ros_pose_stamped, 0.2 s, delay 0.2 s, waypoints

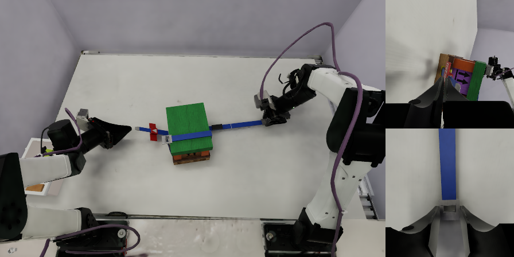R 395 -269 25, -9 56 -82, 99 16 0, 28. L 325 245 79, 76 -53 -38, 28 -26 92, 0. Camera 9 3 706, 45 1 -89, 2 -100 -1
right_pose: {position: {x: 0.3951, y: -0.2693, z: 0.0247}, orientation: {x: -0.617, y: -0.728, z: -0.194, w: 0.227}}
right_gripper: {position: 0.0280}
left_pose: {position: {x: 0.3248, y: 0.2452, z: 0.0785}, orientation: {x: 0.748, y: 0.362, z: 0.271, w: 0.486}}
left_gripper: {position: 0.0000}

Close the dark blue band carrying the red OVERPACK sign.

right_pose: {position: {x: 0.3956, y: -0.2695, z: 0.0255}, orientation: {x: -0.618, y: -0.728, z: -0.196, w: 0.225}}
right_gripper: {position: 0.0225}
left_pose: {position: {x: 0.3265, y: 0.2436, z: 0.0774}, orientation: {x: 0.747, y: 0.365, z: 0.268, w: 0.486}}
